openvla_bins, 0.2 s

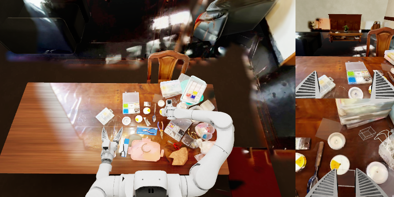R 161 114 1405, 0 6 100, 100 2 0, 40. L -249 215 1152, 1 -70 72, 100 1 0, 119. Camera 1415, 1 -42 -91

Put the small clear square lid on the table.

120 140 136 128 132 134 73 128 128 128 128 128 128 252
